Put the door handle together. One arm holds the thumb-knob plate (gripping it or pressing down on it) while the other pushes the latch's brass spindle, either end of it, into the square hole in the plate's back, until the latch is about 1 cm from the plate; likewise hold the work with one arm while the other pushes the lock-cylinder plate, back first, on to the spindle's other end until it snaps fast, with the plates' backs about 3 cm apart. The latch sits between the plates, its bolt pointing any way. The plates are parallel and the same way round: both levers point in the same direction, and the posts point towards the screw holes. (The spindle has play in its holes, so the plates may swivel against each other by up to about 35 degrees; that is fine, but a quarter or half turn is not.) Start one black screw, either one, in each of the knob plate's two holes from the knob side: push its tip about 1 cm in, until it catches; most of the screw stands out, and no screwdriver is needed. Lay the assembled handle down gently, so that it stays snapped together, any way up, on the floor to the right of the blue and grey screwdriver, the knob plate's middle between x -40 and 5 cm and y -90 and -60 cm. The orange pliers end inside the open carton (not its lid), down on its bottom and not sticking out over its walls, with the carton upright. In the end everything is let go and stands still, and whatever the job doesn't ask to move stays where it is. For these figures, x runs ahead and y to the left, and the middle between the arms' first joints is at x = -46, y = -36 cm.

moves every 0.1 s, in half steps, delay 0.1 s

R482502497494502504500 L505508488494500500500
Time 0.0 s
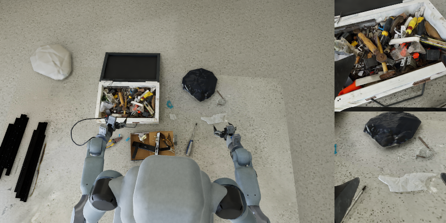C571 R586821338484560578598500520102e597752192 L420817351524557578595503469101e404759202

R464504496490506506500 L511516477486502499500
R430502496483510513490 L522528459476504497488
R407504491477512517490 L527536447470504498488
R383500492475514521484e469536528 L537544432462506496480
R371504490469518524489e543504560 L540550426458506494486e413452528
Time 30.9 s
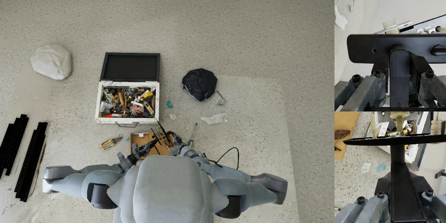C571 R506806317461561569464421549022e620743237 L482810306578497562476407526022e371738247

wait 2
R498498502502500500490
R496496500504500500490
R494498498e488516469
R494504494e486520461
R498504494
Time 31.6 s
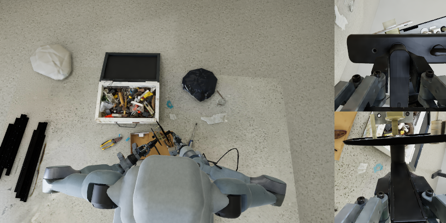C571 R505805317461559570463420547022e619745233 L482810306578497562476407526022e371738247

R498504496
R496502496e486516469
R496502496e482518459
R496504494
R496502496
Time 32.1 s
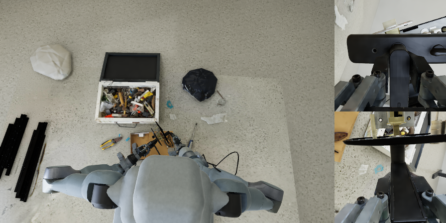C571 R504805316461559570463420547022e616748227 L482810306578497562476407526022e371738247

R496502498e487510477
Re489508479
hold
hold
hold
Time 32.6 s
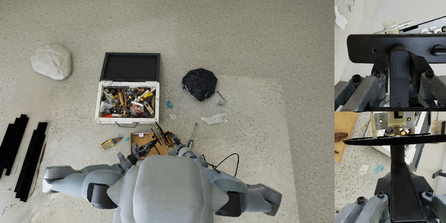C571 R504805316461560570463420548022e614749222 L482810306578497562476407526022e371738247

R500504498514500509490
R500506496527498519490
R503512490531498518490e492488430 L502502496
R501512490531498518490e480500429 L502502496
R498512490515500511490 L502502496
R491508488
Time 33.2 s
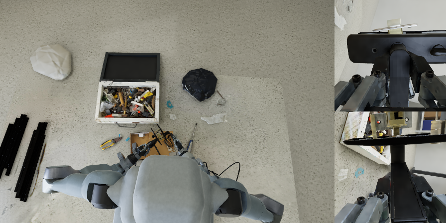C571 R504806315454535581476407527022e613748212 L482810306578498562476407527022e371738247

R486500491
R484498491e476510467
R481498489e474512461
R481498485 L502496500
R477498485 L504496500
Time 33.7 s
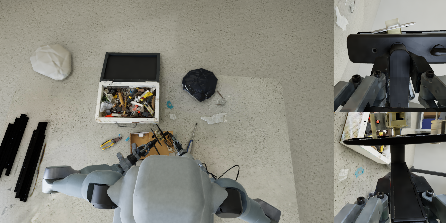C571 R503807315455535582475407526022e609750206 L481810306578498562476407527022e371738247

R475498483 L504496500
R477498485e479508473 L504496500
R473498483e474510467 L504496500
R477498483 L506494500
R500500500500500500490 L506494500
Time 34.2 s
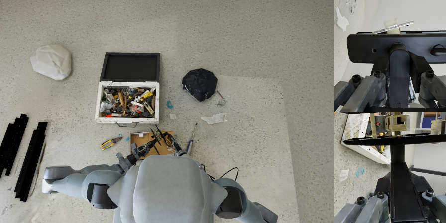C571 R502807314456535583475407526022e606751203 L481811306578498562477406527022e371738247

R500500500 L506492502
L506492502
R496500498 L506492502
R496500498500500500514 L506492502
R496498498500500500509 L506492502
R496500496500500502506 L506492500
R500504496 L500494502
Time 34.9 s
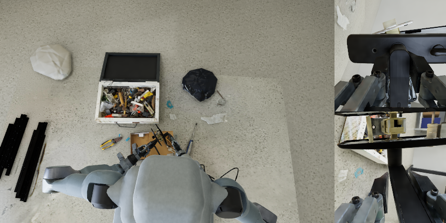C571 R501806314456534583476406525030e605751202 L482810306578498562476407527022e371738247

R500508496 L498496502
R500508494 L498496502
R496508490 L498496502
R491510486 L498498502
R493510488
R498510490e493500488
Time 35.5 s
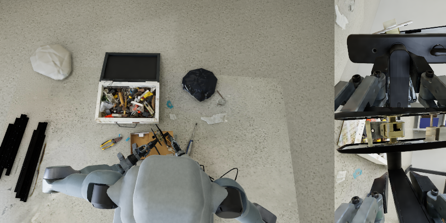C571 R500806314455533583476406525030e605751202 L482810306578498562476407527022e371738247

R502510494496498498470e496500490
R504510496496500498470
R502504498500500498479
R502506498500500500479
R502506498498500500479
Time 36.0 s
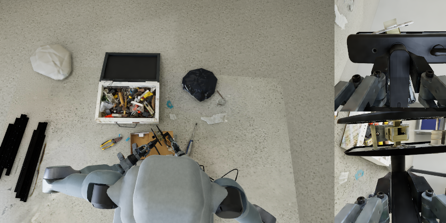C571 R500807313455534582476406526022e604751200 L482810306578497562476407527022e371738247

R502506498
R502504498
R502504498
R502504498
R502504498
R502504498
R502504498
R502504498
hold
R500504500500500500514
R500502500500500500508
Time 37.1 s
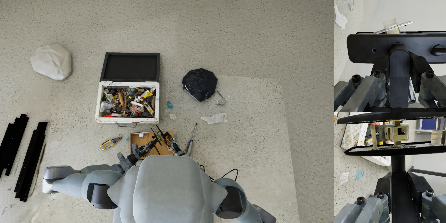C571 R500807313455535582476407526022e604751200 L482810306579498562476407527022e371738247

R500502498500500500505
L504494498
L504494498
L504496498
R506504502 L504496500
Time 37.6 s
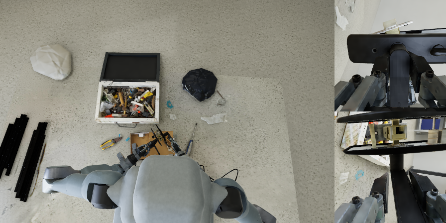C571 R500807313455535582476407526029e604751200 L482810306578498562476407527022e371738247

R512502505 L502496500
R508502506 L502496500
R502500504e494502492 L504496498
R500500502500500500471e492502490 L504496498
R500500500500502500471 L502496500
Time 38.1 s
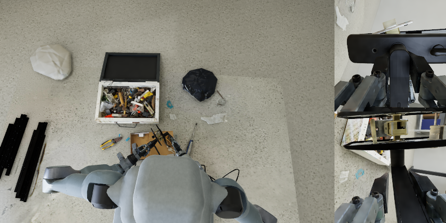C571 R501807314455535582476407526022e605751200 L482810306578498562476407527022e371738247

R500500500500500500479 L502496498
R500500500500500500479 L502496498
R500500500500500500479 L504496500
L504496500
L502496498
L502496498
L502496500
L502496500
L504496500
L504496500
L502496500
L500498500500500500521
L500500500500500500521
L500500500500500500518
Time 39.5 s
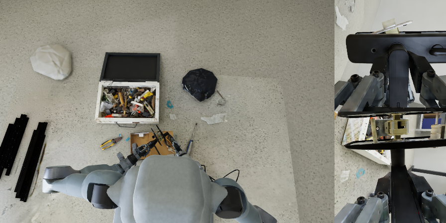C571 R502808313456536582475407527022e604751199 L482810306578498562476407526037e371738247

R496494502 L500504498500500500505
R496492502 L485506487
R496494502 L471508475
R516498505e503490490 L456514464494502508500
R538504508500498504490e518478491 L448520459493502512500
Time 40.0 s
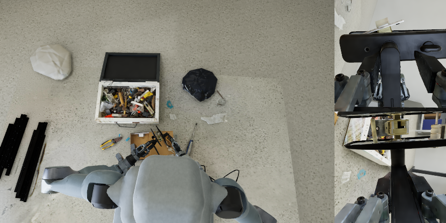C571 R501808313454536581476407527022e606749200 L477809303578498562476406526043e369735246

R573510514500496506490 L467526476485504525500
R595514517498494506490 L488536493480504535500
R615516522500494508490 L505526514478504539500
R627518524501492512490 L515528521476506541500
R635524523499492510490 L517520529478506541500
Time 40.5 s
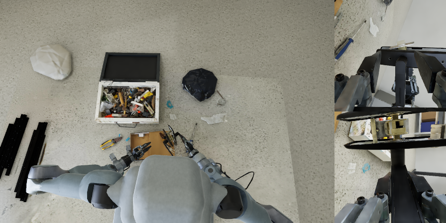C571 R525813315446533577484406529022e617737202 L474818303576533556507410543043e363723248

R637524525498492508490 L517522529478506541500
R635522525499492510490 L517522529476506541500
R638524527499494510490 L517524529476506543500
R624520528500496508490 L518522531478506543500e515536521
R609516527500496508490 L522520531478506541500e528558531
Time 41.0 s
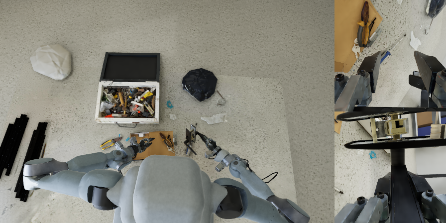C571 R556819318436529571491405531022e625728209 L477826309557572540543432559043e364722255

R583510522500496506490 L518520533478506541500
R569508521500498504490 L518522535478506541500
R543502514 L516524537480506541500
R531498514 L512530535478506543500
R512494509 L510534532476506545500
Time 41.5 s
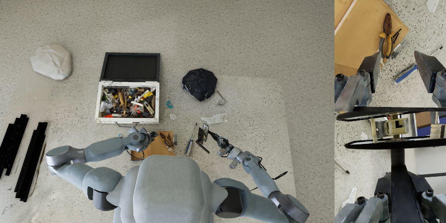C571 R571822321434528569493405532022e626729213 L481832316526595520567468566043e380738272

R504492508 L510532534478504545500
R498490508e507494516 L508534534478504545500e617532606
R498490508e509492518 L506536532476504545500
R500490508 L509554526482504539500
R500490508 L515572517486502531500
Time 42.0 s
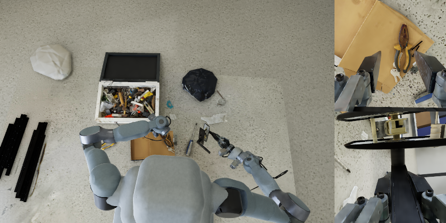C571 R571823321433528569493405532022e627728215 L486839324491600502576506565043e407748295

R502490510 L514586501489500521500e584506538
R502488510 L514586497495500510500e563502525
R502488510 L502574498498500508500
R502488510 L503562490498498506500
R501490510e507494514 L501544488
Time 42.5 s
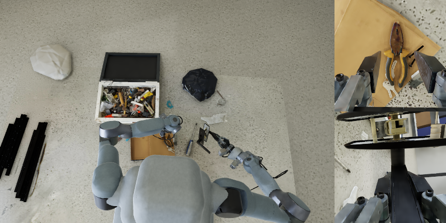C571 R571823321433528569493405532022e627728215 L492857325483599498575514564043e424751302

R501490510e507492516 L497530488e519494511
R500492506 L494518492e511488515
R500494504 L488508501
R500492506 L490504497
R500492506 L492504494
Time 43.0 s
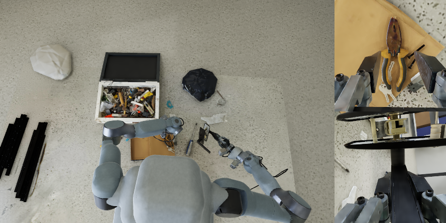C571 R571822321434528569494405531022e628727217 L493861324482598498575515564043e427751303

R500492506 L492504494
R500494506 L492504494
R500494504 L492504494
R500494504 L492504494
R500496502 L494502496
R500496502 L496502496
R498496502
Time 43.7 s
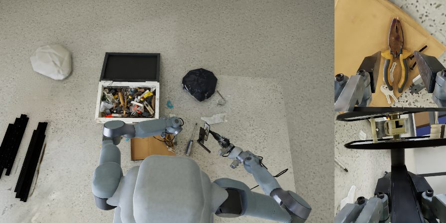C571 R571822321434527570494405531022e628727217 L492861324482598497575516564043e427751303

R498496502
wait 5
L500506500
L498512500
L498516498
L498516498e506494508
L498516500500504500500e506492510
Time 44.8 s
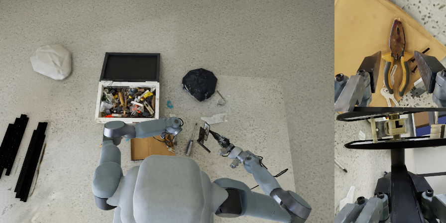C571 R571821322434527570494405531022e628727217 L492864323482598496574516565043e428751302

L496512506
L498512504
L498514502
L498514500
L498514500
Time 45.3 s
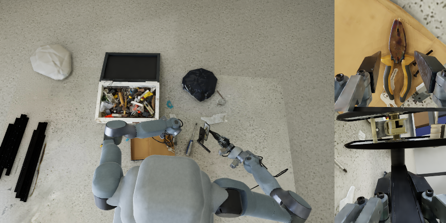C571 R571821322434527570494405531022e628727217 L491867324481598497575516564043e429751303

L500514502
L498516500
L498516500
L498516500
L498514500
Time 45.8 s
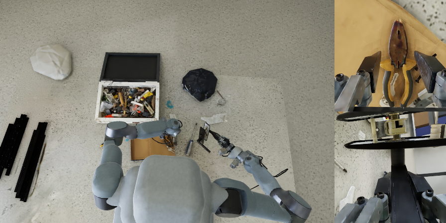C571 R571821322434527570494405531022e628727217 L490871324481598497575516564043e430752302

L498514500
L498512500
L500506500500502500460
L500502500500502500460
L502500502500500500470
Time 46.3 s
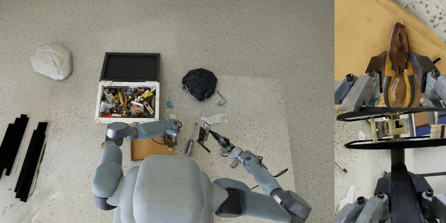C571 R571821322434527570494405531022e628727217 L490873324481598497575516564026e430753301

L500500500500500500475
L500500500500500500475
L500500500500500500475
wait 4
L498480500
L494460500
L486442503502502496490
L480432501502504496490
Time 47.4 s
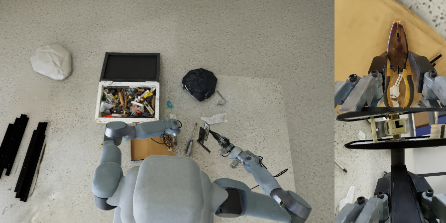C571 R571821322434527570494405531022e628727217 L488867323481598497576517563026e425751302

L461446490504506492490
L453464484505510488490
L457480482504508492490
L461490478504510492490
L451496474505512488490
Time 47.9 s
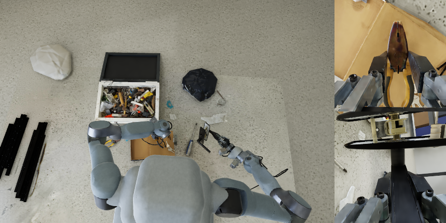C571 R571821322434527570494405531022e628727217 L477858320488599502580509559026e407744299

L428500470503512490490
L459498476502508494490
L467496480502508492490
L455496478503510488490
L424500470504510492490
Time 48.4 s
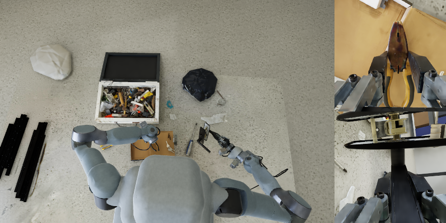C571 R571821322434527570494405531022e628727217 L463858315496600506585500553026e391738292

L459500476502508494490
L467506478502508492490
L455514480505510490490
L445516477502506496490e460484456
L471526481500504496490e482502469
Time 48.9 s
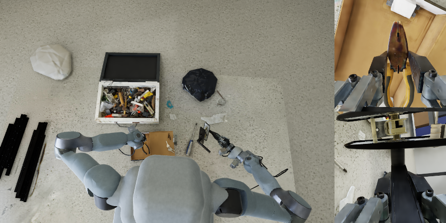C571 R571821322434527570494405531022e628727217 L449861309502600509589494546026e380732283

L490532495502502494490
L480534497
L484530499
L494526500
L500522500
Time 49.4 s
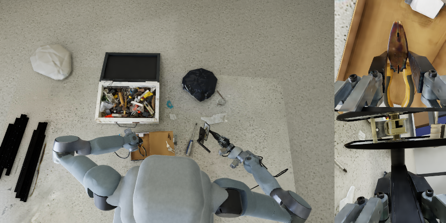C571 R571821322434527570494405531022e628727217 L446869309504599510589492546026e378734279

L500518500
L498516500
L500516500
L500516498
L500514498
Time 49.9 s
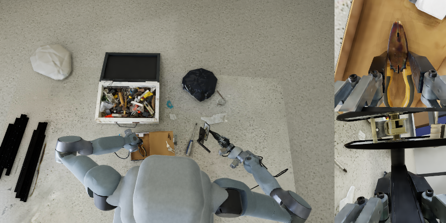C571 R571821322434527570494405531022e628727217 L446873309504599510589492546026e380736279

L502508500
L504502500
L504500500
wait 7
L502500500500500500515
L502500500500500500515
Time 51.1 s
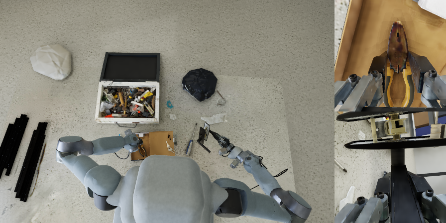C571 R571821322434527570494405531022e628727217 L446874309505599509589492545027e380737280

L500500500500500500513
hold
hold
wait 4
L500484502
L500466500
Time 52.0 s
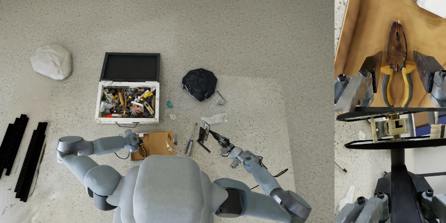C571 R571821322434527570494405531022e628727217 L446873308505599509589492545040e380736280

L504444504502500500500
L512430507504502502500
L539432516510504503500
L561440519516504505500
L589466520522508509490e545548522
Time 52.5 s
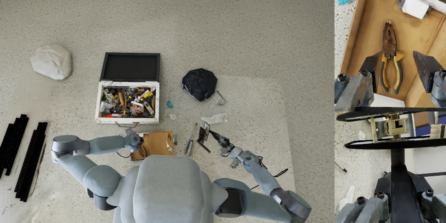C571 R571821322434527570494405531022e628727217 L451858311501599516590492543040e381735281

L607486519525512511491e574574528
L619500514525510511488
L613506522527510515492
L609510521527510517489
L607510523529510517493e625574508
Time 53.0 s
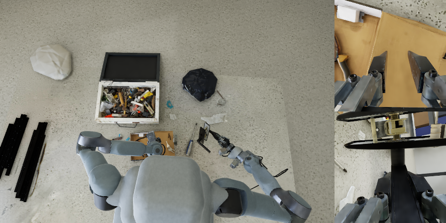C571 R571821322434527570494405531022e628727217 L480856318492591541595494532023e404751289

L605512523529510517490e624572488
L603516517527508515493
L573530514519506511494
L538546508510502509500e562540457
L506552504506500506500e527538445
